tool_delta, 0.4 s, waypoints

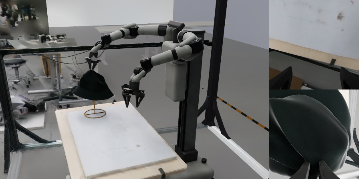R -300 540 1849, -18 98 -13, -96 -20 -19, 10. L -13 609 1412, -10 97 -22, 86 19 47, 61. Camera 891, 0 34 94, 100 0 0

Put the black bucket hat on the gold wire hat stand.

R496496523500499500490 L500500500500500500501
